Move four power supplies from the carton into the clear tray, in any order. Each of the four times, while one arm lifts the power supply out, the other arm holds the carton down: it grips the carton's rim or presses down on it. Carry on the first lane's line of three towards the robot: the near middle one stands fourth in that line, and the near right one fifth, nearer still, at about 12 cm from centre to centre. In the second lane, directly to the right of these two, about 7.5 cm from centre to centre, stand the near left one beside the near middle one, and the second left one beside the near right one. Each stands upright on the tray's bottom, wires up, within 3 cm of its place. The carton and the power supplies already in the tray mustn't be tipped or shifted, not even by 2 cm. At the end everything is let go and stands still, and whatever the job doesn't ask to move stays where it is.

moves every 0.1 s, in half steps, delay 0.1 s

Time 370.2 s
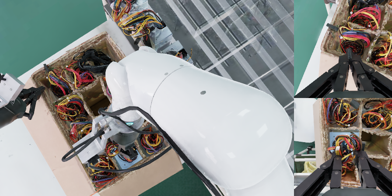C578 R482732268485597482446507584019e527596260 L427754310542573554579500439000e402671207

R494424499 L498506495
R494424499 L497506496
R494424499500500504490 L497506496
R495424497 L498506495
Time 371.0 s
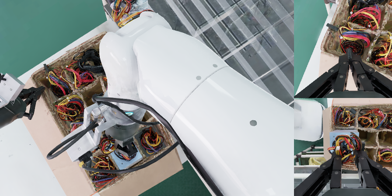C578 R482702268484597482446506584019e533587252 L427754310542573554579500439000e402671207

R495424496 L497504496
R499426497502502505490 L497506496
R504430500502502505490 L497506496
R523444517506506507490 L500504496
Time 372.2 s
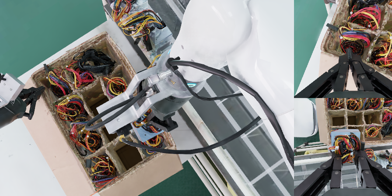C578 R502681283478597493453496588019e552580250 L427754310542573554579500439000e402671207

R536506526 L497504496
R535510525501500498490 L497506496
R543516531502496496490 L497506496
R561522544503498493490 L497504496
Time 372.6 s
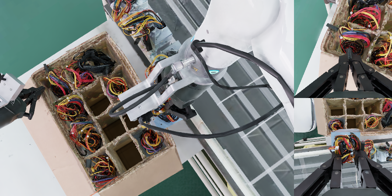C578 R510684289480598494452495588019e555581252 L427754310542573554579500439000e402671207

R537514529 L497504496
R530518525501498498490 L497506496
R538528531500494496490 L497506496
R555536543502496492490 L497504496
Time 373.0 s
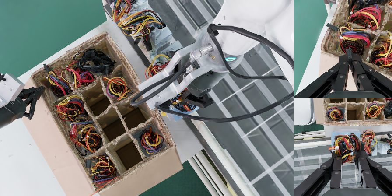C578 R519688295484599495450496587019e557584256 L427754310542573554579500439000e402671207

R536522528 L497504496
R527526524500496496490 L497506496
R531536532498494495490 L497506496
R539540534499496493490 L497504496
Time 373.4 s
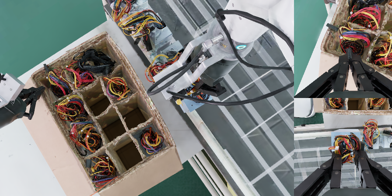C578 R525693300487599495448498585019e558587261 L427754310542573554579500439000e402671207

R537542530497496492490 L497504496
R527542526496494494490e480530533 L497506496
R523534522498494495490e481522522 L497506496
R516530514498496495490 L497504496
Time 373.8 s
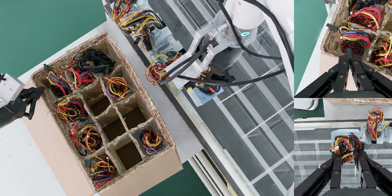C578 R533702306493599492445503583019e556593268 L427754310542573554579500439000e402671207

R507528512 L497504496
R508528511499498497490 L497506496
R508520506 L497506496
R507516503 L497504496
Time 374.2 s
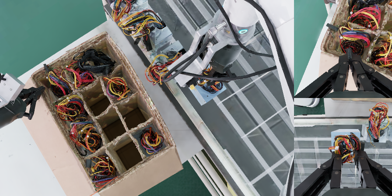C578 R534707308495600492444504582019e555596270 L427754310542573554579500439000e402671207

R503516504 L497504496
R504518500 L497506496
R504518500 L497506496
R504512500 L497504496
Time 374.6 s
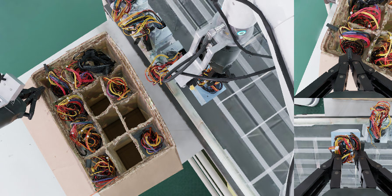C578 R534709308495600492443504582019e555596271 L427754310542573554579500439000e402671207

R502510501 L497504496
R503512499 L497506496
R503508499 L497506496
R504504500e489500499 L497504496
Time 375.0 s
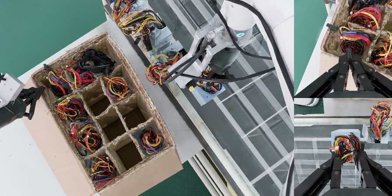C578 R534711309495600492443504582019e555597271 L427754310542573554579500439000e402671207

R504502500e489500499 L497504496
L497506496
L497506496
L497504496
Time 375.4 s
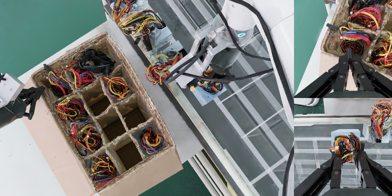C578 R535711309495600492444504583019e554597271 L427754310542573554579500439000e402671207

L497504496
L497506496
L497506496
L497504496
L497504496
L497506496
L497506496
R497504501 L497504496
R497506501 L497504496
R496516503497500501490 L497506496
R496524505e493524519 L497506496
R496530503496500500490 L497504496
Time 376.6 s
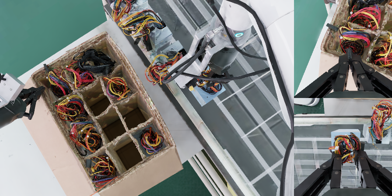C578 R535714309495599491443505582019e553599272 L427754310542573554579500439000e402671207

R498532504 L497504496
R503536504 L497506496
R503536504499500502490 L497506496
R503538504 L497504496
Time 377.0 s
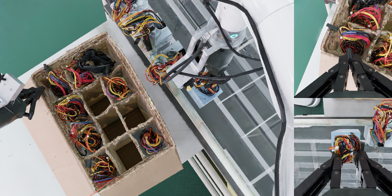C578 R534721310495599489443506582019e553603275 L427754310542573554579500439000e402671207

R505540504496500503490 L497504496
R506542507 L497506496
R506542510496502503490 L497506496
R505538513494502504490 L497504496
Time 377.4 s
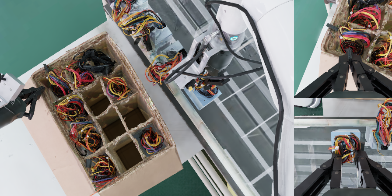C578 R536730311494599487443507582019e554608279 L427754310542573554579500439000e402671207

R505534513493502506490 L497504496
R502520505 L497506496
R499516497 L497506496
R496518498 L497504496
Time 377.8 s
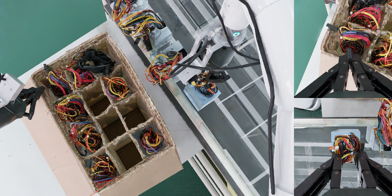C578 R537735313492598484443508582019e555615283 L427754310542573554579500439000e402671207

R497516501 L497504496
R499512502 L497506496
R500512504 L497506496
R500508504 L497504496
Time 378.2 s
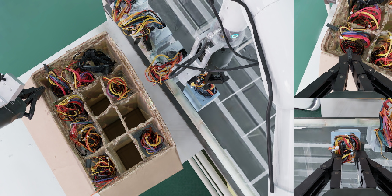C578 R537737313492598484443508582019e555617284 L427754310542573554579500439000e402671207

R502508505 L497504496
R506508507 L497506496
R507510508 L497506496
R508508506 L497504496
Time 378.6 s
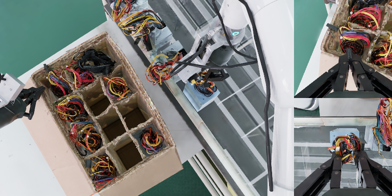C578 R537738315491598485443508582019e555619285 L427754310542573554579500439000e402671207

R506508505 L497504496
R503508504 L497506496
R502506501 L497506496
R500506500 L497504496
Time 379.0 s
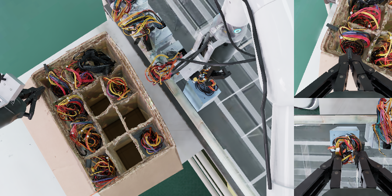C578 R538738316491598484443508582019e555621285 L427754310542573554579500439000e402671207

R500506500 L497504496
R498506499 L497506496
R498506499 L497506496
R498506499 L497504496
R498506499 L497504496
R498506499 L497506496
R500506500 L497506496
R500506500 L497504496
R498506499 L497504496
R498506499 L497506496
R498506499500500500521 L497506496
R498506499500500500521 L497504496
R498506499498500499518 L497504496
R499504497497500501505 L497506496
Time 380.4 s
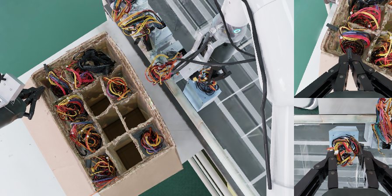C578 R538738317492598485443508582038e555621286 L427754310542573554579500439000e402671207

R500504496 L497506496
R502502496 L497504496
L497504496
R500494496 L497506496
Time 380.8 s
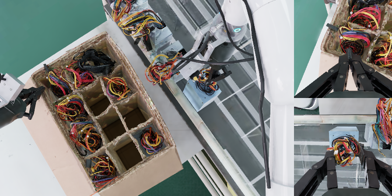C578 R538739317491598484443508582038e554622286 L427754310542573554579500439000e402671207

R500486496 L497506496
R501468498 L497504496
R500454500 L497504496
R495434496504500500500 L497506496
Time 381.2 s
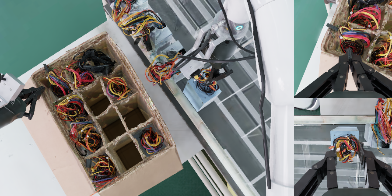C578 R538734317491598484443508582038e555620285 L427754310542573554579500439000e402671207

R494422490506500501500e509424467 L497506496
R478440476 L497504496
R463468456 L497504496
R451480448499500502500 L497506496
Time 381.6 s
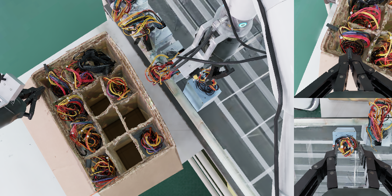C578 R534721313490599487443505582038e555609280 L427754310542573554579500439000e402671207

R469486472 L497506496
R466496469 L497504496
R457502455496502500500 L497504496
R444502445 L497506496
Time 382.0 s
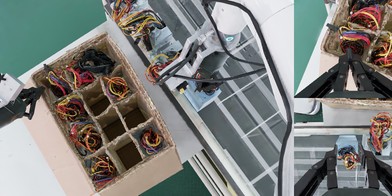C578 R527719305489599487444505582038e553601274 L427754310542573554579500439000e402671207

R465502466 L497506496
R464504468 L497504496
R456508457497500501500 L497504496
R444508445496500500500 L497506496
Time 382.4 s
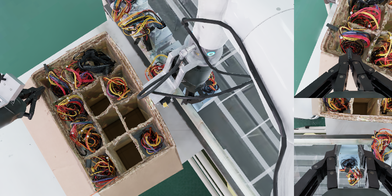C578 R517720296489598485444507582038e548597270 L427754310542573554579500439000e402671207

R465506466 L497506496
R465508466497500501500 L497504496
R457514455496500500500 L497504496
R446516446 L497506496
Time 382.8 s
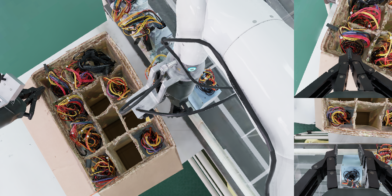C578 R510721290489598483444508583038e544596268 L427754310542573554579500439000e402671207

R466512464 L497506496
R468512465496500500496 L497504496
R458516458496502500495 L497504496
R447522444495502502500 L497506496
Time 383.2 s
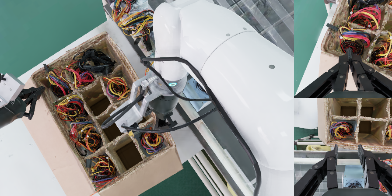C578 R501724281489597481445510583035e538595265 L427754310542573554579500439000e402671207

R467514462 L497506496
R470514466e471502486 L497504496
R460520457496500500500 L497504496
R450526446 L497506496
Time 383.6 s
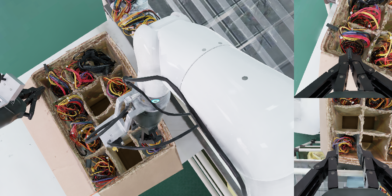C578 R493727272488597479445511583034e532595262 L427754310542573554579500439000e402671207

R468518465 L497506496
R470520464497502501500 L497504496
R463528456 L497504496
R454532443496502500500 L497506496
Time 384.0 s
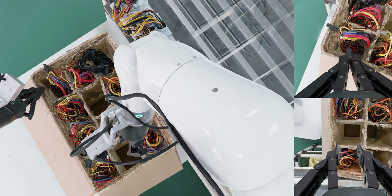C578 R485732265487597478446512583034e526597260 L427754310542573554579500439000e402671207

R470520464 L497506496
R478524467497500501500 L497504496
R474530466 L497504496
R475530459498502504500 L497506496
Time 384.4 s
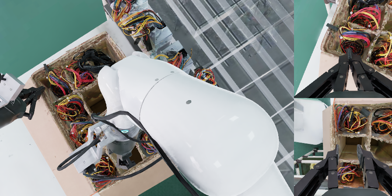C578 R479737258486596477446513583034e522598259 L427754310542573554579500439000e402671207

R482522472e496506503 L497506496
R488520483 L497504496
R491522491 L497504496
R496522489 L497506496
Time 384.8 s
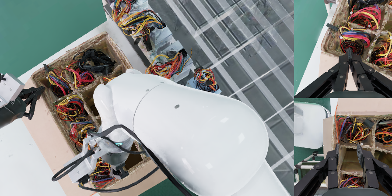C578 R476741255484596477447511584034e520600259 L427754310542573554579500439000e402671207

R496518489 L497506496
R496516489 L497504496
R497514492e502512514 L497504496
R497514492e505514518 L497506496
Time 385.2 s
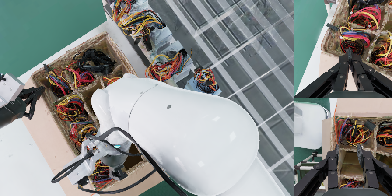C578 R475744254485596477447512584034e519602259 L427754310542573554579500439000e402671207

R500514496 L497506496
R499512497 L497504496
R500506496 L497504496
R502504496 L497506496
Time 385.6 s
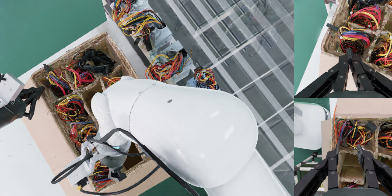C578 R475746253485596477447512584034e519604261 L427754310542573554579500439000e402671207

L497506496
R502502496 L497504496
R502502496 L497504496
R502502496 L497506496
L497506496
L497504496
L497504496
L497506496
L497506496
L497504496
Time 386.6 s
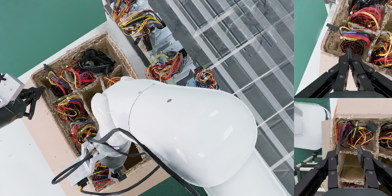C578 R475747253485596476447512584034e518604262 L427754310542573554579500439000e402671207

L497504496
R499502497 L497506496
R497506496 L497506496
R495518496 L498504495
R494526495 L497504496
R492534494 L497506496
R491538496 L497506496
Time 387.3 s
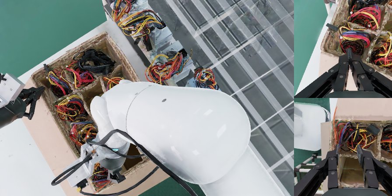C578 R474751252485596476446512584034e517607263 L427754310542573554579500439000e402671207

R489538499 L497504496
R488532501 L497504496
R490524502 L497506496
R493520501e500518513 L497506496
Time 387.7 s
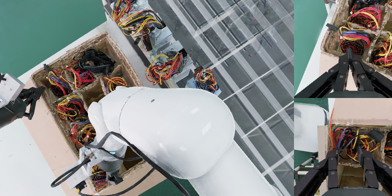C578 R472757251485596476446513584034e514612264 L427754310542573554579500439000e402671207

R494518504e504516515 L497504496
R494514504 L497504496
R494512504 L497506496
R495510502 L497506496
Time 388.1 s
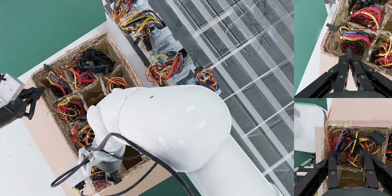C578 R471760251485596476447513584034e514615266 L427754310542573554579500439000e402671207

R495510502 L497504496
R498506499502502501466 L497504496
R504504497503502499466 L497506496
R504500497501500498476 L497506496
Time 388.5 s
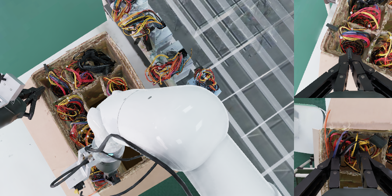C578 R470762251484596477447511584025e514616266 L427754310542573554579500439000e402671207

R508502493499500497476e507504508 L497504496
R508502493498500499476e508504511 L497504496
R510502494 L497506496
R507502494 L497506496
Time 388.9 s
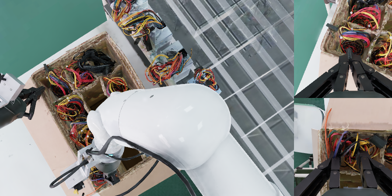C578 R470761251484596478447511584025e514615266 L427754310542573554579500439000e402671207

R507502494 L497504496
R507502494 L497504496
R507502494 L497506496
R507502494 L497506496
R507502494 L497504496
R507502494 L497504496
R505502494 L497506496
R505502494 L497506496
R505502494 L497504496
R505498494 L497504496
R503496493 L497506496
R500492491 L497506496
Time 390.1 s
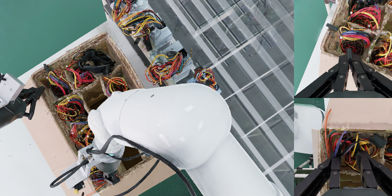C578 R470761251484596477447511584025e514615266 L427754310542573554579500439000e402671207

R496488489 L497504496
R494482489497500501490 L497504496
R491478487e514488504 L497506496
R491474487 L497506496
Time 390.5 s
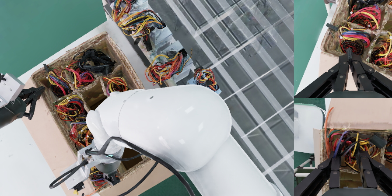C578 R470760251484596477447511584025e514614266 L427754310542573554579500439000e402671207

R493470488 L497504496
R495466491 L497504496
R495464491 L497506496
R495460491 L497506496
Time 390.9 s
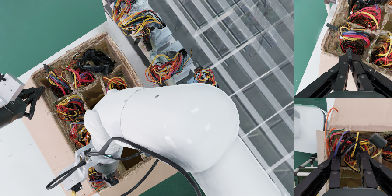C578 R469755250484596477447511584025e516611265 L427754310542573554579500439000e402671207

R495456491 L497504496
R495448491 L497504496
R495442491496500503490e527466495 L497506496
R494432490e530462492 L497506496
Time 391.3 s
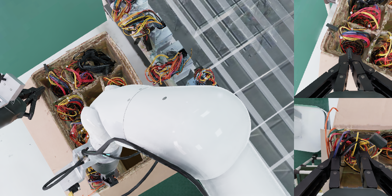C578 R470747250484596477447512584025e519606263 L427754310542573554579500439000e402671207

R494426493 L497504496
R493420492 L497504496
R494420493 L497506496
R493418492498502504490 L497506496
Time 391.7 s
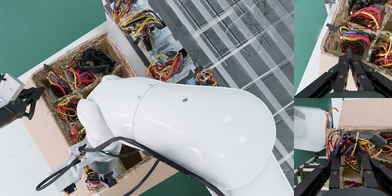C578 R470732250484596476447512584025e524598260 L427754310542573554579500439000e402671207

R494418493499502506490 L497504496
R494418495 L497504496
R494418495 L497506496
R493418497496500505490 L497506496
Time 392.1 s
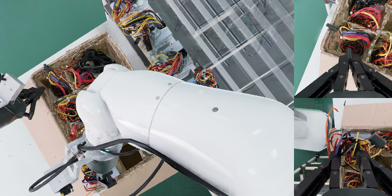C578 R471719251482596477447511584025e529592257 L427754310542573554579500439000e402671207

R493418497496500505490 L497504496
R495416497 L497504496
R495416497497500505490 L497506496
R496418500496500505490 L497506496
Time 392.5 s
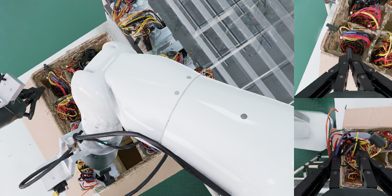C578 R471702252481595475447511584024e532589255 L427754310542573554579500439000e402671207

R496418500496500505490 L497504496
R497418501495500506490 L497504496
R499418502495500506490 L497506496
R515440520498506510490 L497506496
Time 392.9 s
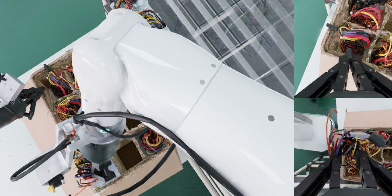C578 R472687253479594472448513584019e536588255 L427754310542573554579500439000e402671207

R531466541501512512482 L497504496
R518476551504512511482 L497504496
R525482545505508509482 L497506496
R538484538504506506490 L497506496
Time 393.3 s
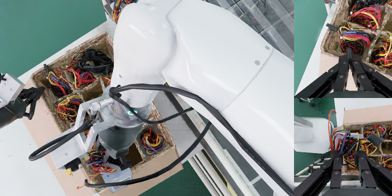C578 R479684259474593473452512587019e544586257 L427754310542573554579500439000e402671207

R550484548505510504490 L497504496
R551486546506508505490 L497504496
R555488539506506505490 L497506496
R556490540506506505490 L497506496
